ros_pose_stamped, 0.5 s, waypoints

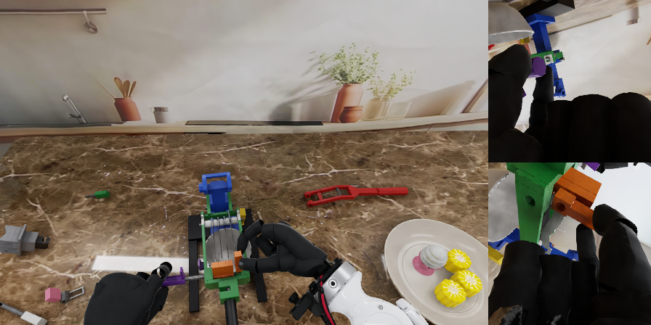R 379 -4 162, -14 97 20, -95 -19 26, 9, tips 13 -140 193, 19 -150 181, -25 -133 94, -8 -135 88, 8 -125 80. L 354 130 103, 51 -64 -57, 80 11 59, 13, tips 0 138 196, 5 154 185, -23 131 94, -13 128 84, 4 124 76. Camera 160 -10 625, 69 0 -73, 0 -100 0
right_pose: {position: {x: 0.3795, y: -0.0037, z: 0.1616}, orientation: {x: -0.416, y: 0.476, z: 0.649, w: 0.424}}
right_gripper: {position: 0.0086}
right_thumb: {thumb_x: 0.0133, thumb_y: -0.1396, thumb_z: 0.1933}
right_index: {index_x: 0.0189, index_y: -0.1495, index_z: 0.1811}
right_middle: {middle_x: -0.0255, middle_y: -0.1333, middle_z: 0.0939}
right_ring: {ring_x: -0.0079, ring_y: -0.1354, ring_z: 0.0879}
right_little: {little_x: 0.0082, little_y: -0.1248, little_z: 0.0798}
left_pose: {position: {x: 0.3540, y: 0.1302, z: 0.1027}, orientation: {x: 0.666, y: 0.585, z: -0.021, w: 0.461}}
left_gripper: {position: 0.0128}
left_thumb: {thumb_x: -0.0004, thumb_y: 0.1378, thumb_z: 0.1956}
left_index: {index_x: 0.0054, index_y: 0.1540, index_z: 0.1851}
left_middle: {middle_x: -0.0228, middle_y: 0.1307, middle_z: 0.0941}
left_ring: {ring_x: -0.0131, ring_y: 0.1284, ring_z: 0.0844}
left_little: {little_x: 0.0044, little_y: 0.1236, little_z: 0.0759}

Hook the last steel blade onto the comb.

right_pose: {position: {x: 0.3813, y: -0.0010, z: 0.1614}, orientation: {x: -0.418, y: 0.479, z: 0.646, w: 0.424}}
right_gripper: {position: 0.0000}
right_thumb: {thumb_x: 0.0132, thumb_y: -0.1394, thumb_z: 0.1935}
right_index: {index_x: 0.0188, index_y: -0.1499, index_z: 0.1814}
right_little: {little_x: 0.0083, little_y: -0.1247, little_z: 0.0799}
left_pose: {position: {x: 0.3541, y: 0.1303, z: 0.1028}, orientation: {x: 0.666, y: 0.586, z: -0.022, w: 0.461}}
left_gripper: {position: 0.0000}
left_thumb: {thumb_x: -0.0013, thumb_y: 0.1382, thumb_z: 0.1957}
left_index: {index_x: 0.0052, index_y: 0.1544, index_z: 0.1855}
